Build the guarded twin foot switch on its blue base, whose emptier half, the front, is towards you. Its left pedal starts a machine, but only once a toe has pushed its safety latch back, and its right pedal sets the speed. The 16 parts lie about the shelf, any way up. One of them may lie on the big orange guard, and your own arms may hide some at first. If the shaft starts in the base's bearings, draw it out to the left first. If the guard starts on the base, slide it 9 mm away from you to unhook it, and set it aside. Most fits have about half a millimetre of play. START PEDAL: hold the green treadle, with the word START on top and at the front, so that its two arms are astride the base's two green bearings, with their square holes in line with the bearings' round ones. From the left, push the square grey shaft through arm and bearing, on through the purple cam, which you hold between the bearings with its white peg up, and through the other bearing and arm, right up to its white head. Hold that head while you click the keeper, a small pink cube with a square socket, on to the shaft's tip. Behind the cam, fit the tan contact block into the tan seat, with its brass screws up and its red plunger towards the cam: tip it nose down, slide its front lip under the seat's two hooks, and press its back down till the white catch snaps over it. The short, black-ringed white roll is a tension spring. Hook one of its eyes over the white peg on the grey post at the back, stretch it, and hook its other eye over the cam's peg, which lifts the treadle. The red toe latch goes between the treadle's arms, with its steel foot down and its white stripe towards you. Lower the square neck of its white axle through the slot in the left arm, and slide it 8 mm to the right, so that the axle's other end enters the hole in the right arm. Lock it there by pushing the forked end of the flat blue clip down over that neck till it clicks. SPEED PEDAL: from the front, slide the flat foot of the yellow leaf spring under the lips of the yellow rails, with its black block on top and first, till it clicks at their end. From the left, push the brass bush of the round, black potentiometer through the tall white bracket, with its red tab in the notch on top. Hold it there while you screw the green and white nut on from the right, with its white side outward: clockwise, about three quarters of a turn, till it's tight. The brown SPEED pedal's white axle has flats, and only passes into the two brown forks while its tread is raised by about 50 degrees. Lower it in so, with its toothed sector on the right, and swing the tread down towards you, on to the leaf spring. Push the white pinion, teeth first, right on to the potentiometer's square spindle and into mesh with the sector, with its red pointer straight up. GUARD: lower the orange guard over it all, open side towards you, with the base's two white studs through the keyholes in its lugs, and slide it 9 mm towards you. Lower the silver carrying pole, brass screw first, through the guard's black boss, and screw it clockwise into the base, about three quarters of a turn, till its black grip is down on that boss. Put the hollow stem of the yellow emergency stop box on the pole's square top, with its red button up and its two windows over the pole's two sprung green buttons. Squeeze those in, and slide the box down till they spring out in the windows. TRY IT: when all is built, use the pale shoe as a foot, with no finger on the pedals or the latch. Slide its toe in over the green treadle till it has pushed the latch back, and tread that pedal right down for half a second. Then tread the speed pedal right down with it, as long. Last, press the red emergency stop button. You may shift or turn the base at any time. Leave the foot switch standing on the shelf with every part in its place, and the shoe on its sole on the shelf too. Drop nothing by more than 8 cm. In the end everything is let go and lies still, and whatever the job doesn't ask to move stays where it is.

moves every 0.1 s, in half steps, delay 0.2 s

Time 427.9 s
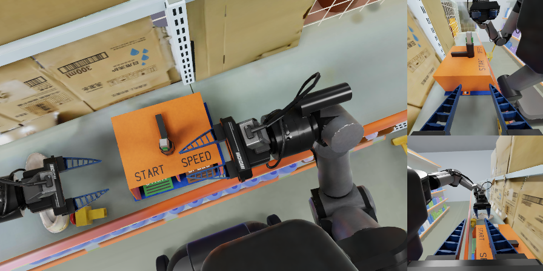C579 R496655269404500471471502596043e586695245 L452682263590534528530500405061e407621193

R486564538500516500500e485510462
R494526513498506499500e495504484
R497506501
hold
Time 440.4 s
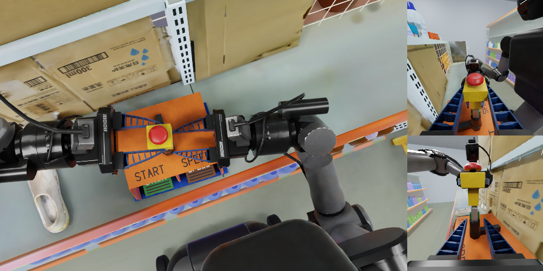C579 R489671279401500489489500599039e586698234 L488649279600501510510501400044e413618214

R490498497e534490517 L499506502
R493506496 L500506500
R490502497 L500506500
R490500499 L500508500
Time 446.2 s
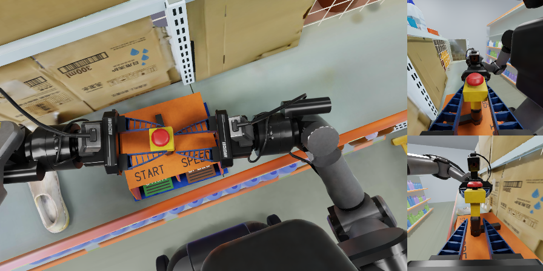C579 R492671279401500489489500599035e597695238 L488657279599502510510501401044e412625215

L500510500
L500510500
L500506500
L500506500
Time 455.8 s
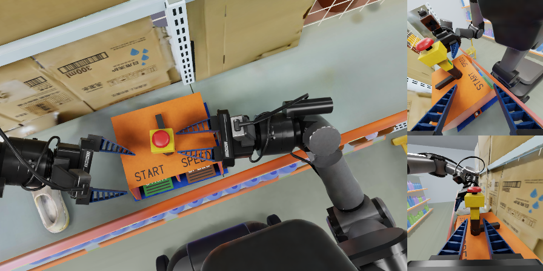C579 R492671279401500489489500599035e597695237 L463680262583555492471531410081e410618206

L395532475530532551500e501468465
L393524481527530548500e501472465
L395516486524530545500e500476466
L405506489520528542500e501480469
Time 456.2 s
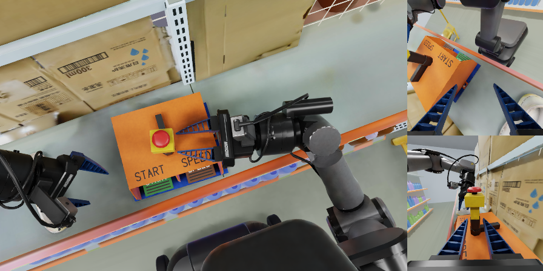C579 R492671279401500489489500599035e597695237 L441688256554584491439531427081e410612199

L416500493516522534500e501484471
L430496497514518528500e501488475
L448496498510514522500e502492482
L470494501507508513500e501496490
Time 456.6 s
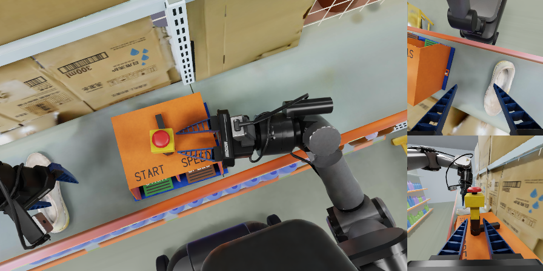C579 R492671279401500489489500599035e597695237 L425689254531595493422522442081e410609194

L491496501503504505500e501498496
hold
hold
hold
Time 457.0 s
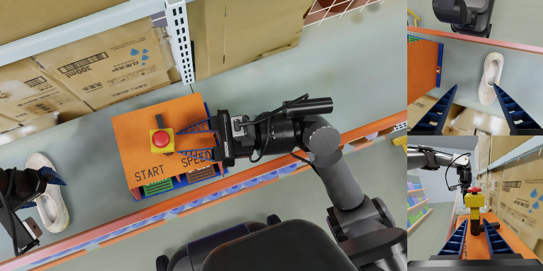C579 R492671279401500489489500599035e597695237 L419689253523597495417517446081e410608191

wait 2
L485512495504504508500e499502489
L453536481509518524500e496504467
L436548471514528536500e495508450
L453534477512524529500e497506457
L483514488505512512500e500502479
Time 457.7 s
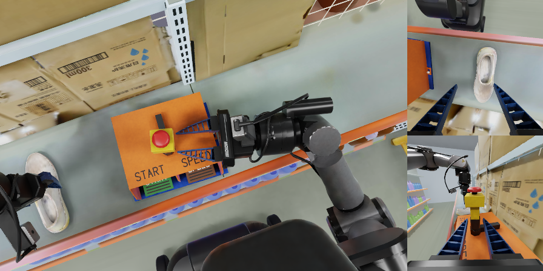C579 R492671279401500489489500599035e597695237 L413693252511599499411509455081e410608189

L497504495
hold
hold
hold
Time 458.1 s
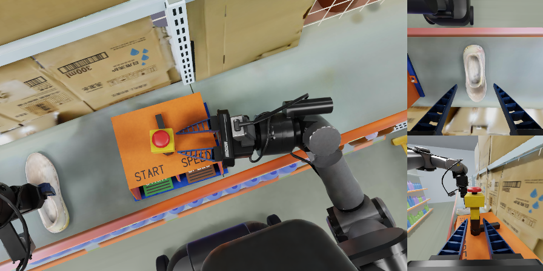C579 R492671279401500489489500599035e597695238 L409696249502600502407502462081e410609184

R504506501499498497500e502498507
R512518510492494487500e512488529
R524532524482488476500e521474561
R541534542479486466500e529458587
R562526563474490456500e533440603
R581504584473496452500e535420609
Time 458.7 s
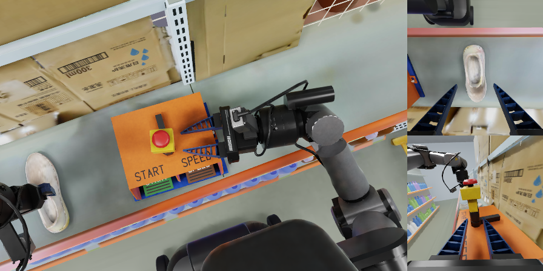C579 R496676282402511482483512598035e600691245 L409696249502600502407502462081e410609184

R593472596473504454500e535404608
R603442599474512456500e533392596
R605416592477516461500e530386579
R601400578480520471500e527388561
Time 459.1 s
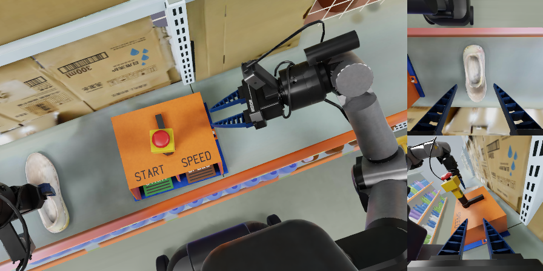C579 R513676297411538475491539591035e607675265 L409696249502600502407502462081e410609184

R587398557484520478500e525402541
R568414538488516484500e517424526
R542442521494510492500e510452516
R516474509e505480506
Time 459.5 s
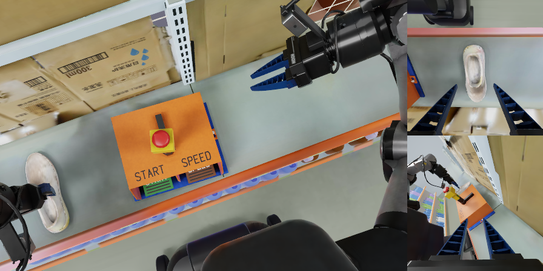C579 R533659310417552478512553584035e613656276 L409696249502600502407502462081e410609184

R503492503
hold
hold
hold
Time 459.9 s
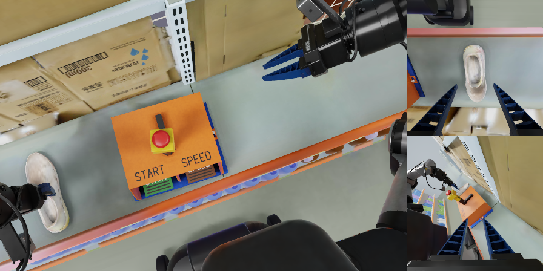C579 R536653312418553480515555582035e613651278 L409696249502600502407502462081e410609184

hold
R494498498e497498503
R477496493501496498500e488494511
R455494484504488495500e473488521
R433490473507482492500e457480531
R415486463509478490500e445472535
R406482454512476487500e436462538
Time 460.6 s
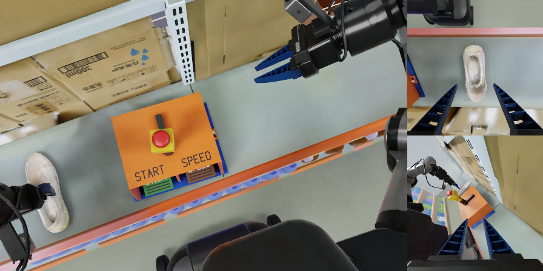C579 R528653309421557476512553584035e608648281 L409696249502600502407502462081e410609184

R402482444516474482500e427452540
R401484435519472479500e420440536
R404488430524472476500e418432529
R415492429529474475500e416424520
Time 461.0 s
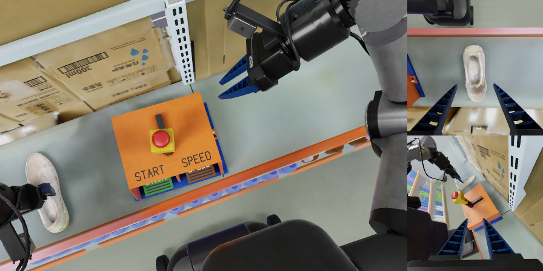C579 R509650298434568469503544590035e595640288 L409696249502600502407502462081e410609184

R427496433531476474500e419420512
R441500442534480473500e422418503
R452504452536482473500e428418494
R462504461535486475500e437422487
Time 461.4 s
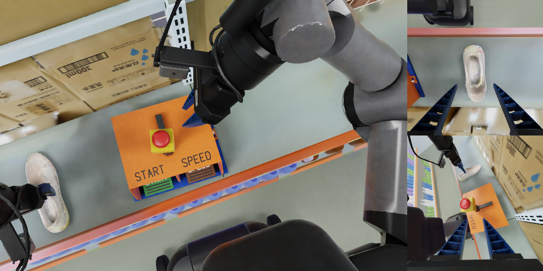C579 R496650287450583473496528596035e581627291 L409696249502600502407502462081e410609184

R473506473532490479500e447432481
R481504481528492484500e460444481
R488504490523496488500e471460485
R494500494514498494500e482476490
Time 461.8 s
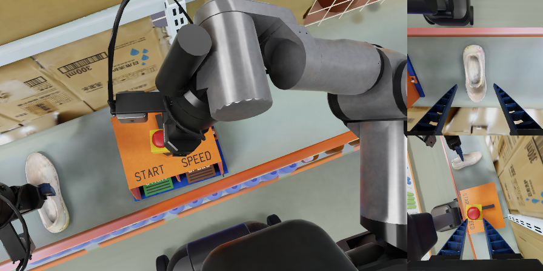C579 R489651280467594490491507599035e570613289 L409696249502600502407502462081e410609184

R497500497505498497500e493490496
hold
hold
hold
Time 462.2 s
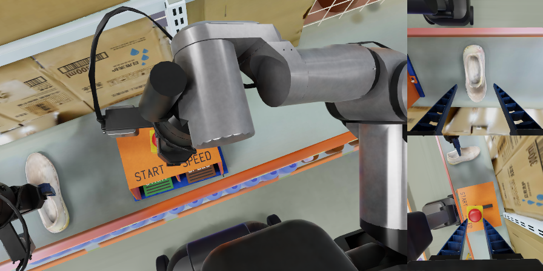C579 R488652279471596497490500599035e567608287 L409696249502600502407502462081e410609184

hold
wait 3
R500500500500500500525
R500500500500500500525
R500500500500500500514
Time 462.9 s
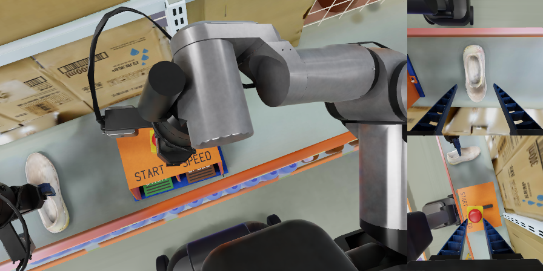C579 R488652279471596497489500599040e566608287 L409696249502600502407502462081e410609184

hold
hold
hold
hold
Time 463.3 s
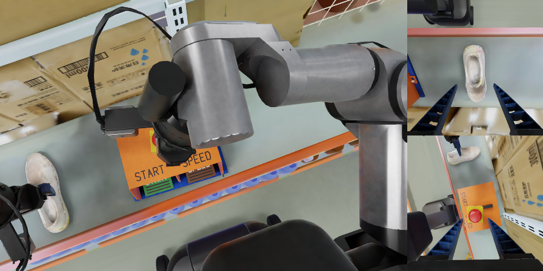C579 R488652279471596497489500599059e566608287 L409696249502600502407502462081e410609184

R498506499
R496512499
R494522498
R494530500e504498499
R496522499e505492497
R499518504
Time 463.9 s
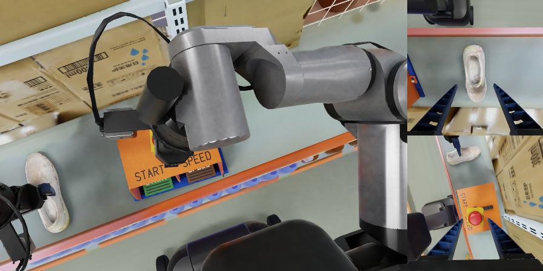C579 R487654279471596497489500599059e566609287 L409696249502600502407502462081e410609184

R494522500
R498520499
R498522499
R494526500
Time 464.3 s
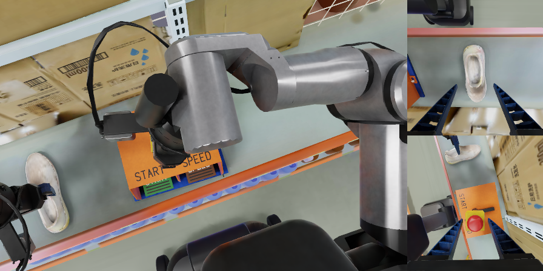C579 R486658279471596497489500599059e566609287 L409696249502600502407502462081e410609184

R496522499
R501510498501500498460
R502504501500500500460
R502502501500500500460
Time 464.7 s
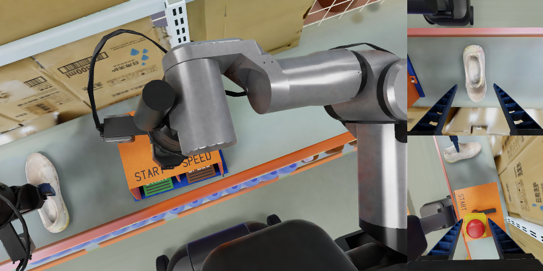C579 R485662279471596497489500599053e566611288 L409696249502600502407502462081e410609184

R502502501500500500460
R502502501500500500460
R502502501500500500460
R502496501
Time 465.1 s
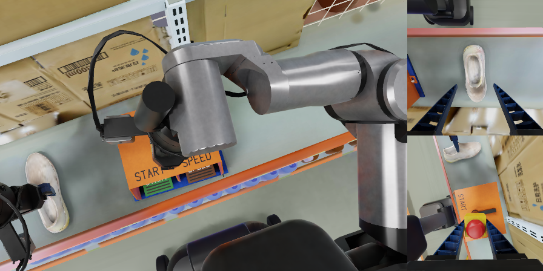C579 R485662279471596497489499599044e566611288 L409696249502600502407502462081e410609184

R502488501
R500482500
R500478500
R497470501e500476492
R494464500e503472490
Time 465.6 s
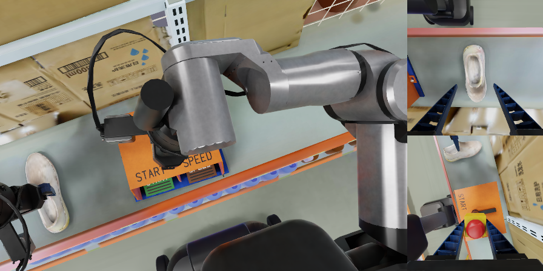C579 R486661278472596497489500599044e566610288 L409696249502600502407502462081e410609184

R491466501503502505490
R488470505502502507490
R489474509504518508490
R491476510504532508490
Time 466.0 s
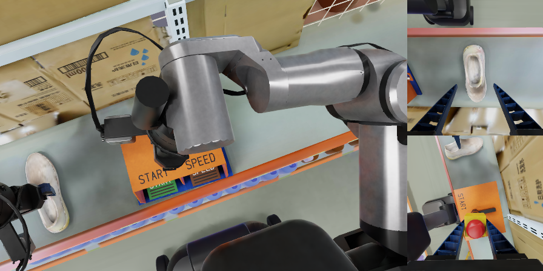C579 R487660278475597496489501599044e565608287 L409696249502600502407502462081e410609184

R490474512504536508490
R489474513504536508490
R490474512506536508490
R491474510506538506490
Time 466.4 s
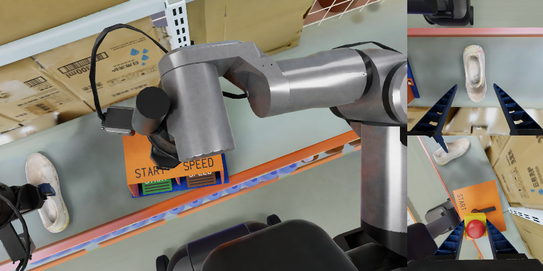C579 R487660279475597502515502599044e566606286 L409696249502600502407502462081e410609184

R492472506506536506490
R491472503506536506490
R490474499506536508490e488488492
R489474496506536508490e485490493
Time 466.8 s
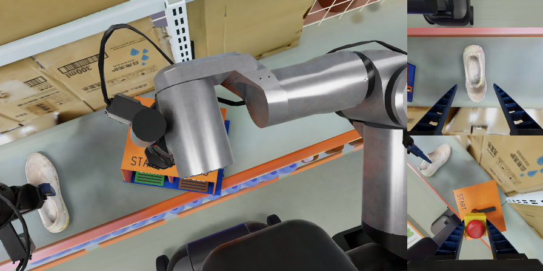C579 R488660280477597509539500592044e565603285 L409696249502600502407502462081e410609184

R487474496504534508490
R486474498505534506490
R486474506505536506490
R486474512506536506490
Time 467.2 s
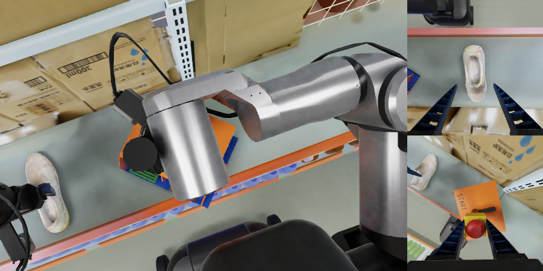C579 R488660278481597517565500576044e561602283 L409696249502600502407502462081e410609184

R484476516506538506490
R484476518506538506490
R483474522506536506490e474496488
R482474524506532506490e476498490
